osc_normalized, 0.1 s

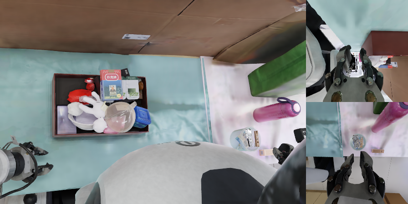R 95 -534 209, 50 1 -86, 0 -100 -1, 18. L 119 175 97, 3 -60 -80, 100 6 -1, 23. Camera 127 209 972, 15 -38 -91, -7 -92 37

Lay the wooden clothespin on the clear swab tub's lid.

done
